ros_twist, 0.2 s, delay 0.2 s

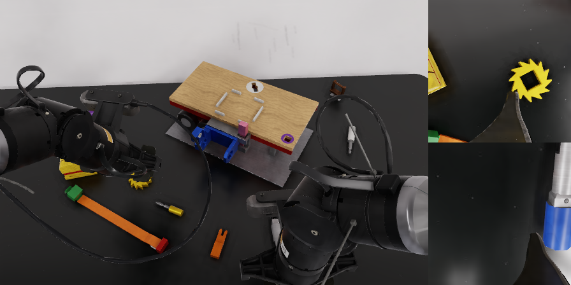R 171 -74 44, -2 0 -100, 6 -100 0, 35. L 357 170 82, 40 -14 -91, -24 -97 4, 64. Camera 14 19 567, 62 2 -78, -1 -100 -3

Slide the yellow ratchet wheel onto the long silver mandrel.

right_twist: {linear: {x: 0.000, y: 0.000, z: 0.000}, angular: {x: 0.00, y: 0.00, z: 0.00}}
right_gripper: {position: 0.036}
left_twist: {linear: {x: 0.015, y: 0.001, z: -0.018}, angular: {x: 0.10, y: 0.11, z: 0.01}}
left_gripper: {position: 0.064}
